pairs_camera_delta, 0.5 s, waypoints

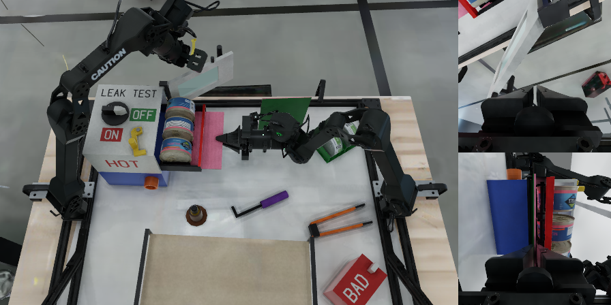R -26 -37 1029, -100 -1 3, -2 -44 -90, 3. L -132 -261 999, 21 1 98, -90 -39 20, 0. Camera 1034, -1 -43 -90

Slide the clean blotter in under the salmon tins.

R: position x=-12 y=+0 z=+0 rotation rx=+0.1 ry=-0.6 rz=+0.2 grip=-3 | L: position x=+0 y=+0 z=+0
